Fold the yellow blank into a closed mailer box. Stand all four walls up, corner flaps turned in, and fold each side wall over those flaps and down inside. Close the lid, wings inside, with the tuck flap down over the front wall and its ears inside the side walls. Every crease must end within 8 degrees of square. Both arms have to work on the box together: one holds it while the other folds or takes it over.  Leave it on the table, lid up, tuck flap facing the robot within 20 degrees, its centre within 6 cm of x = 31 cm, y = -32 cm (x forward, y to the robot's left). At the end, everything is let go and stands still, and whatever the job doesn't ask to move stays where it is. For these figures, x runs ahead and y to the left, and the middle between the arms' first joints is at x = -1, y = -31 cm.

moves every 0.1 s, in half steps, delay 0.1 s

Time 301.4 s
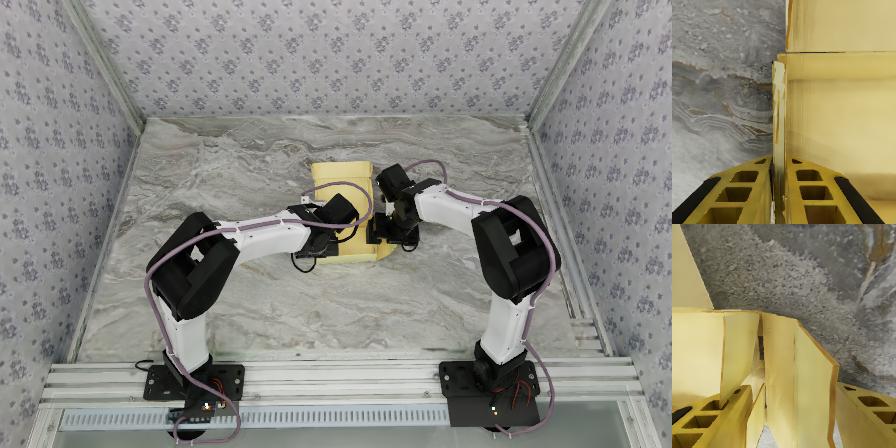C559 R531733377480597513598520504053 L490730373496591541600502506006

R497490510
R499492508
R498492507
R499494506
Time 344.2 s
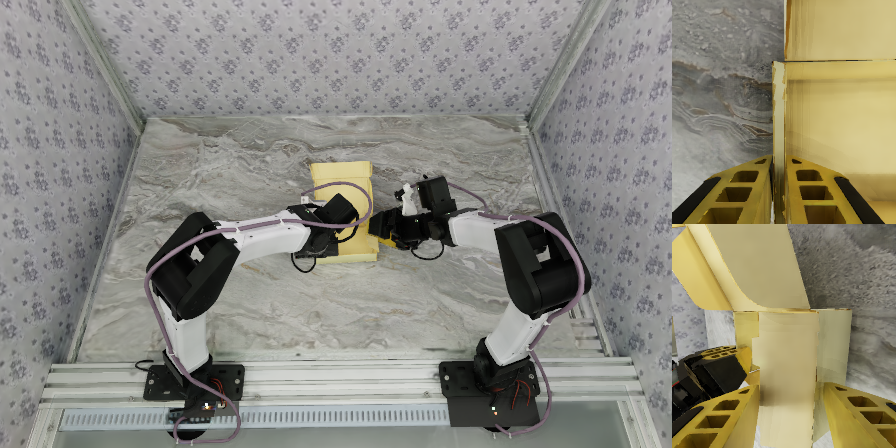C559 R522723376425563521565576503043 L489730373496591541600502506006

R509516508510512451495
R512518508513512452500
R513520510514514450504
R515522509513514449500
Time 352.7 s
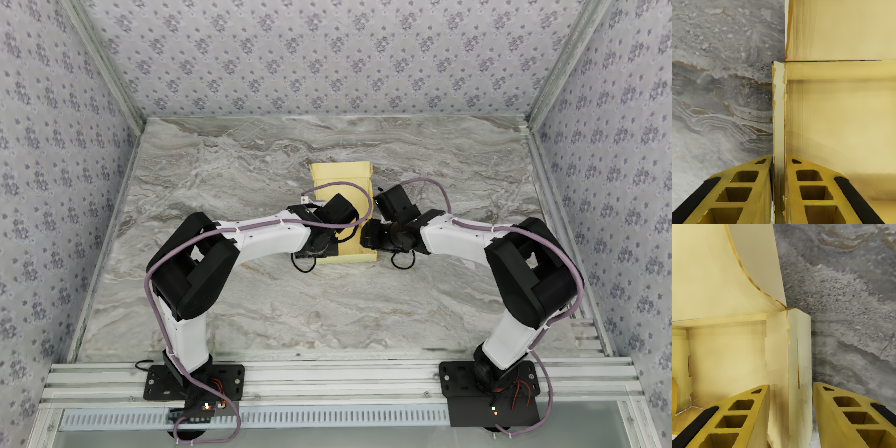C559 R523729376467586539594534503028 L489730373495591541600502506006

R504496502502500493500
R506502498
hold
hold
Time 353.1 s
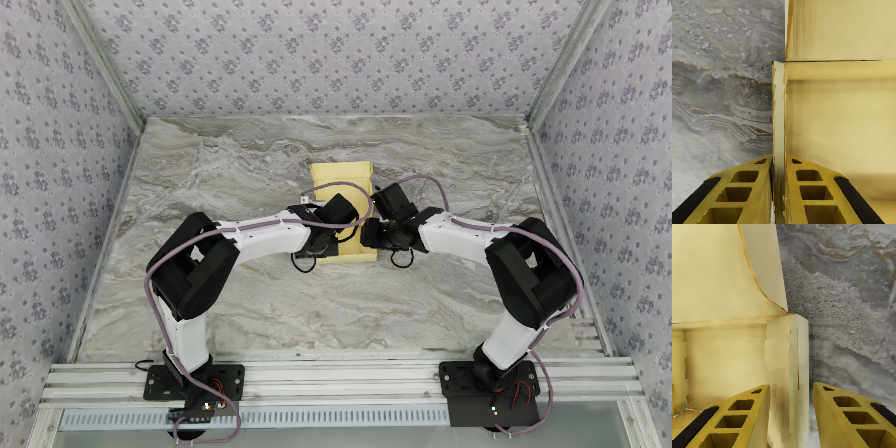C559 R524729377471587540595530504028 L489730373496591541600502506006

hold
hold
L500500500500500500514
L500502500500500500506
hold
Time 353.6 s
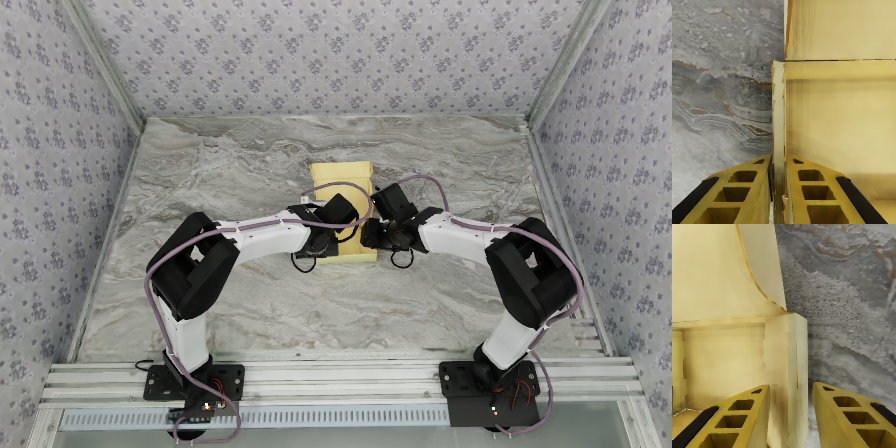C559 R524729377471587540595530504028 L490730372496591541600502505015

hold
hold
hold
hold
L498500501501500502510
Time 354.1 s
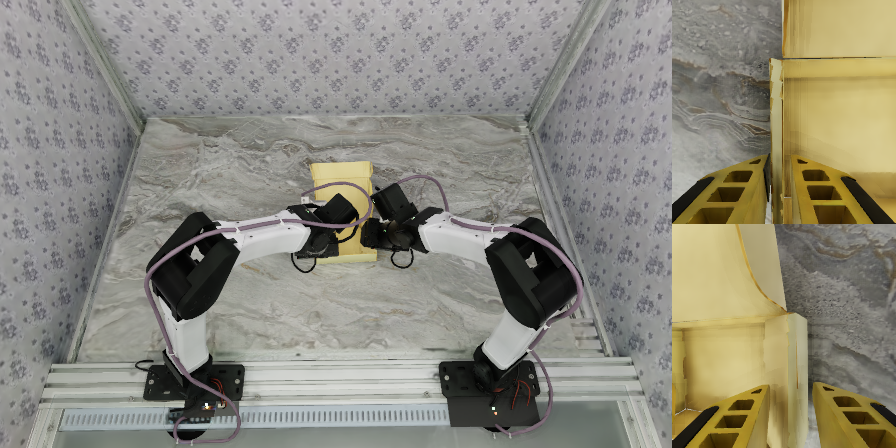C559 R524729377471587540595530504028 L490730372496591541600502505012

L498500501501500502510
L498500501501500502506
hold
hold
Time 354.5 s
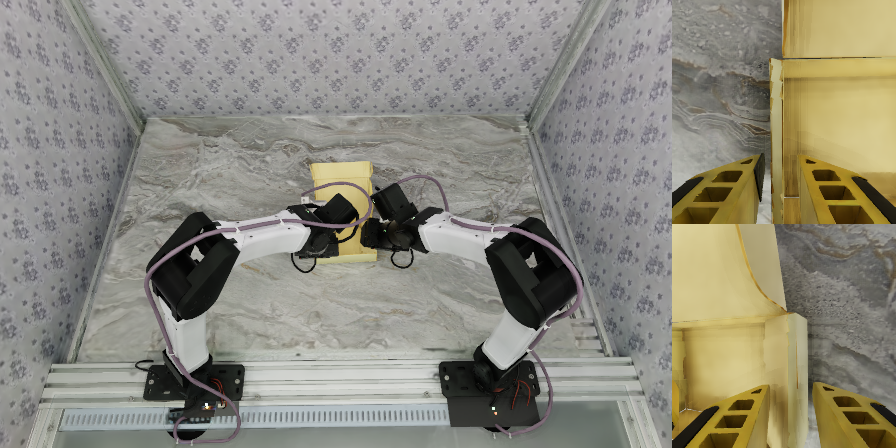C559 R524729377471587540595530504028 L490730372496591541600502505021

hold
L498490501
L498482501
L498470501
L500456503
L505442506
L507432509506500498500
L507436509508500497500
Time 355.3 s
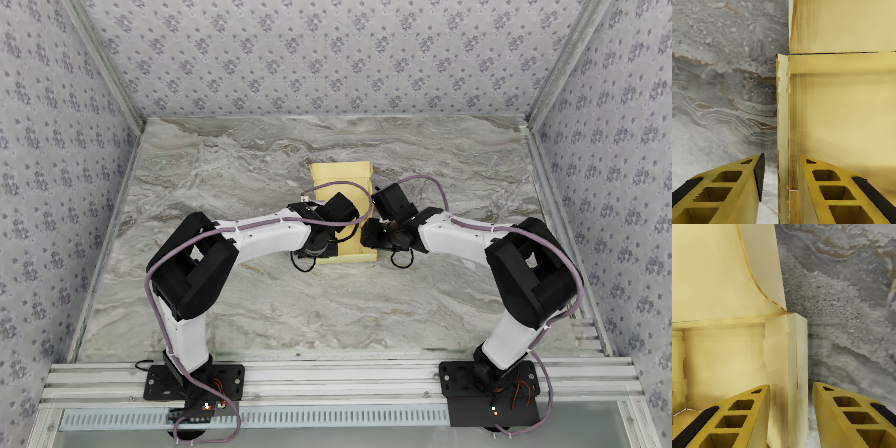C559 R524729377471587540595530504028 L489729372494592539600504505021

L504444505502502480500
L504450502498504466500
R501500502501500494500 L506456501494506451494
R501502502501500492500 L507466499490510442494
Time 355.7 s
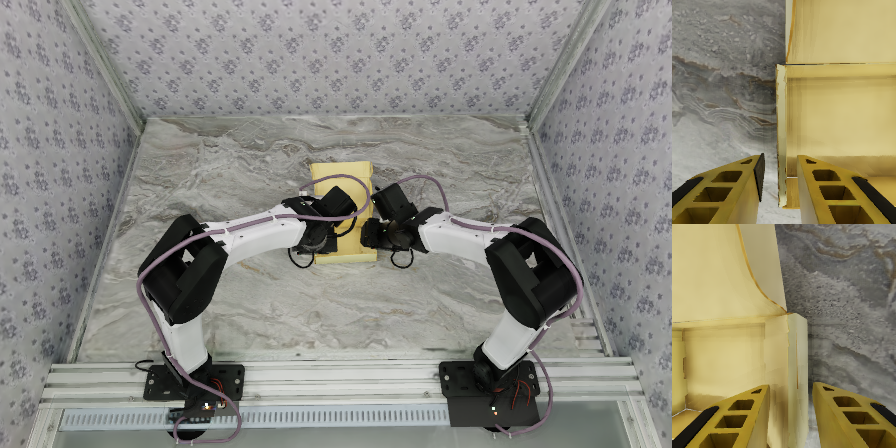C559 R524729377471587540595530504028 L489724371500593538600498505020

R501504502500500487500 L517472499489512437493
R507504502500500484500 L529470498491516433500
R511506507501502479500 L536468497494516431495
R515508506500502474500 L539466497495518430500
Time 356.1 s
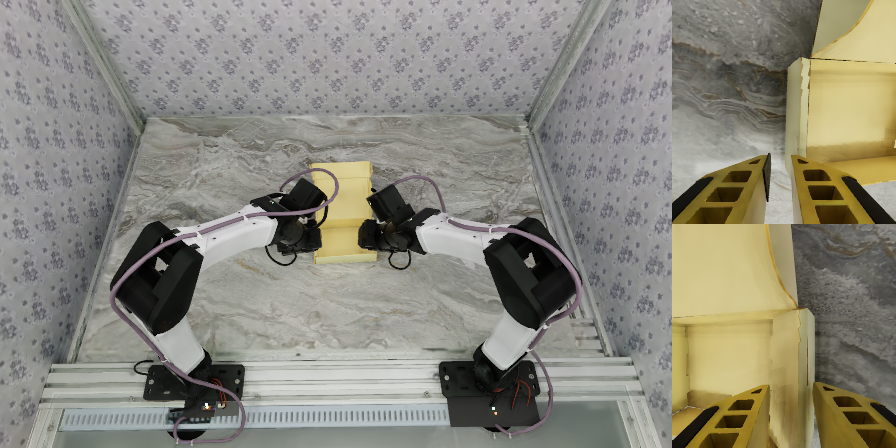C559 R522729376472587540596529505028 L485724370521593530597476507012

R517510505499502470494 L541464500496518427500
R520510502498502468494 L541462503496518427500
R521510501499502470494 L541458503497518426500
R524508501499502473500 L540456502500518426500
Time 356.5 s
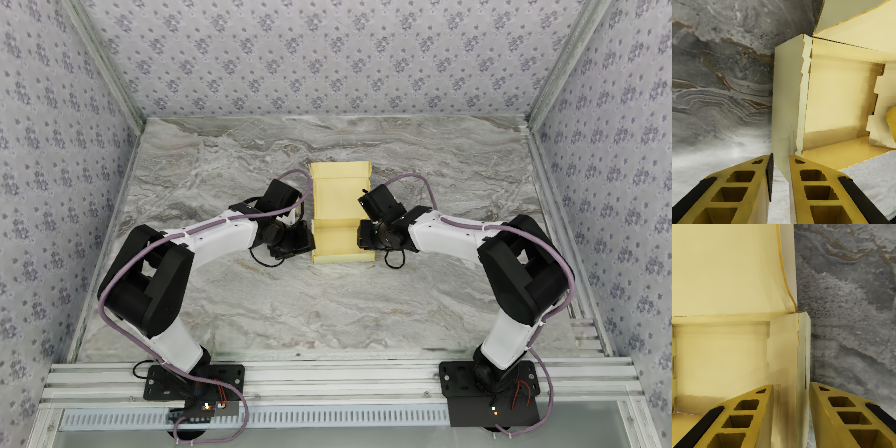C559 R522729377480589541598520505022 L486726369548585521586449509009

R524508501497502474500 L541454500502520425490
R522508503497502474500 L540454502502520425490
R521510501498502468495 L537454504504518441500
R522512498497502461495 L532462505505514458500
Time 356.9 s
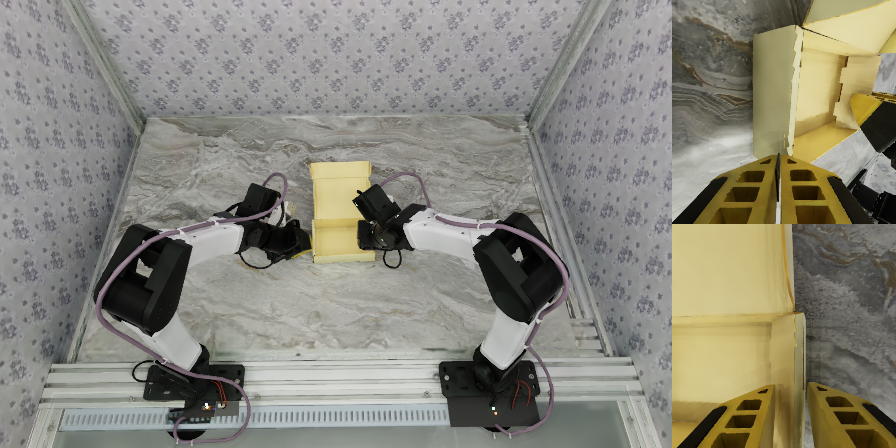C559 R522729377486590542599513505019 L488725368570569516569428509000

R523510497498502466495 L527468502506512472500
R524508499497502474500 L518474501504508479500
R530504499497504480500 L514482499502506483500
R526504500496504482500 L512484498502506486500
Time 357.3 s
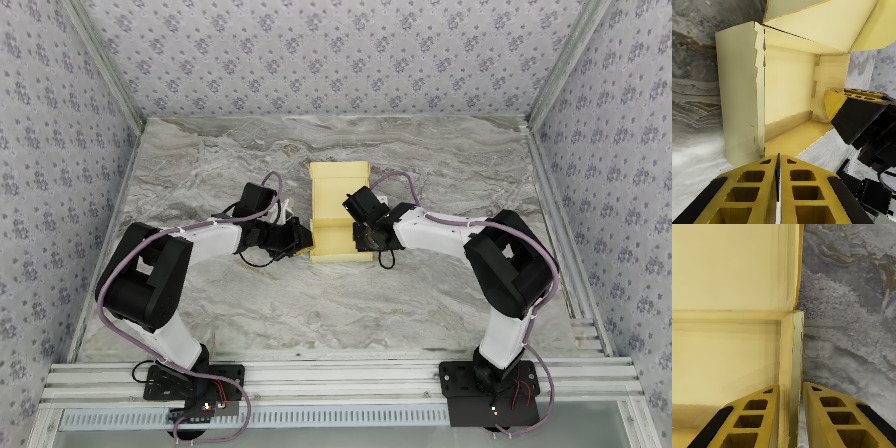C559 R522730377493590542600505506014 L490722369575564515564423505000

R524504501498504484500 L510486500501504489500
R521504501499504486500 L506490501501504492500
R520504499498502488500 L503494500
R514504499498502491500
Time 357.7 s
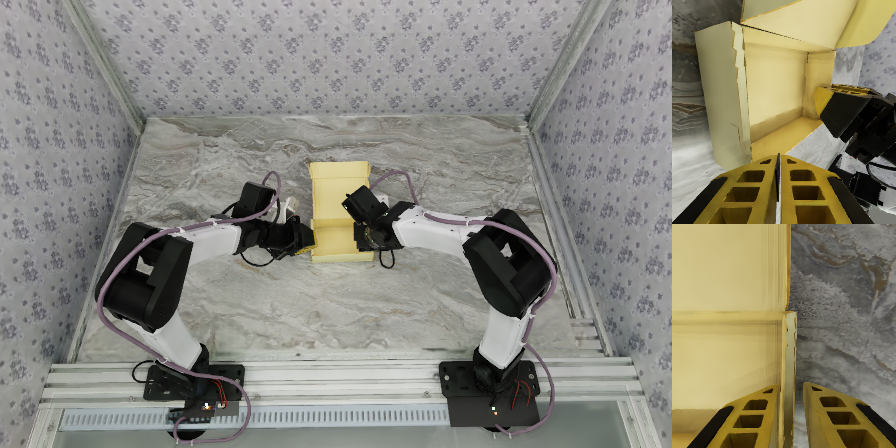C559 R524730377497591542600501505014 L491721369579560514560420504000

R510502500
R506502501
hold
R500500500500500500486
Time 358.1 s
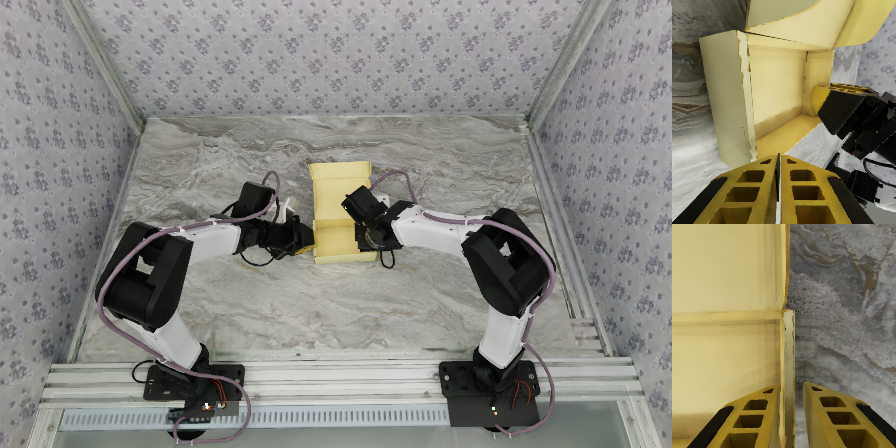C559 R525731377500591542600498504014 L491720369579559514559420504000

R500500500500500500486
R500500500498500501494
R498500501498500501495
R498500501501500502495
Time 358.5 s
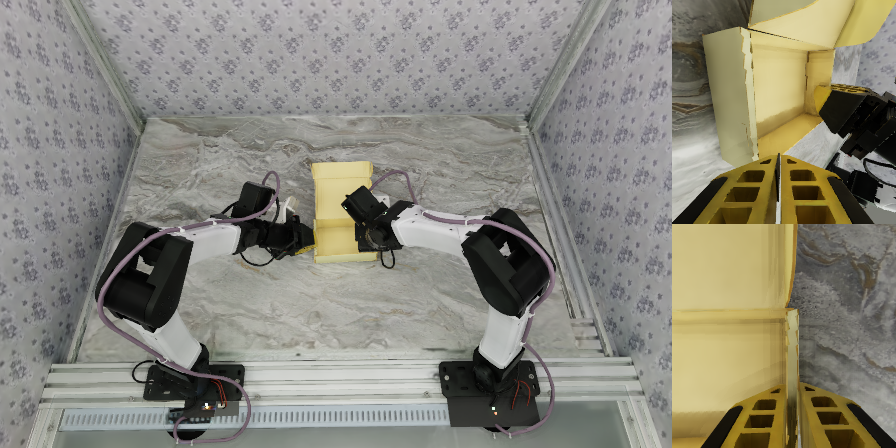C559 R525731377500591542600498504006 L491720369579559514559420504000

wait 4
L500510503
L500516503500502500500
L500518503
L501514504
L501508507506502498500
